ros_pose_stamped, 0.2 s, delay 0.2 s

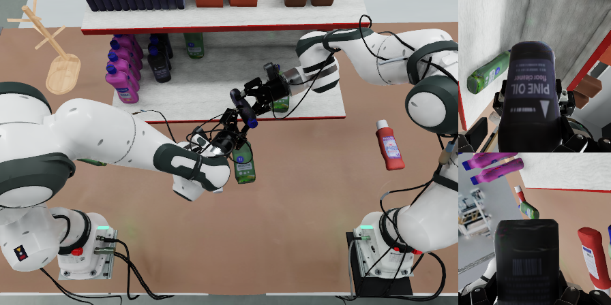R 416 -24 194, -34 91 -24, -30 -35 -89, 71. L 373 -41 206, 83 -55 -10, 32 32 89, 88. Camera -94 15 1044, 36 0 -93, 0 -100 0
right_pose: {position: {x: 0.4163, y: -0.0235, z: 0.1942}, orientation: {x: -0.788, y: 0.025, z: 0.232, w: 0.570}}
right_gripper: {position: 0.0706}
left_pose: {position: {x: 0.3725, y: -0.0406, z: 0.2062}, orientation: {x: 0.557, y: 0.491, z: 0.176, w: 0.647}}
left_gripper: {position: 0.0882}

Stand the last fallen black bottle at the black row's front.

right_pose: {position: {x: 0.4163, y: -0.0236, z: 0.1941}, orientation: {x: -0.788, y: 0.025, z: 0.232, w: 0.569}}
right_gripper: {position: 0.0311}
left_pose: {position: {x: 0.3899, y: -0.0476, z: 0.2115}, orientation: {x: 0.565, y: 0.483, z: 0.178, w: 0.644}}
left_gripper: {position: 0.0886}
